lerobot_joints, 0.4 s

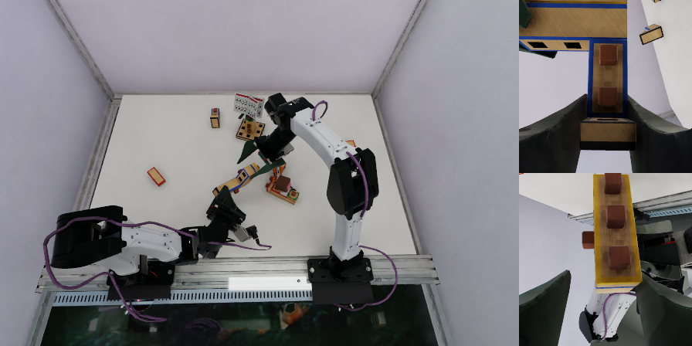R joints 26 111 99 -75 -39 75, 269 -23 192, -24 58 -78, -77 -61 -21, 58. L joints -80 86 22 46 -56 97, 212 50 148, 92 -37 -17, -1 40 -91, 31. Camera -154 -36 928, 48 -3 -88, -2 -100 2
{"right_j1.pos": 26.3, "right_j2.pos": 111.1, "right_j3.pos": 98.7, "right_j4.pos": -74.6, "right_j5.pos": -39.0, "right_j6.pos": 75.0, "right_grip.pos": 66, "left_j1.pos": -79.8, "left_j2.pos": 85.8, "left_j3.pos": 21.5, "left_j4.pos": 46.2, "left_j5.pos": -56.3, "left_j6.pos": 96.9, "left_grip.pos": 36}

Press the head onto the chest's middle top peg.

{"right_j1.pos": 26.3, "right_j2.pos": 111.7, "right_j3.pos": 100.9, "right_j4.pos": -76.4, "right_j5.pos": -34.4, "right_j6.pos": 75.6, "right_grip.pos": 66, "left_j1.pos": -79.8, "left_j2.pos": 84.9, "left_j3.pos": 22.0, "left_j4.pos": 49.7, "left_j5.pos": -58.0, "left_j6.pos": 96.2, "left_grip.pos": 0}
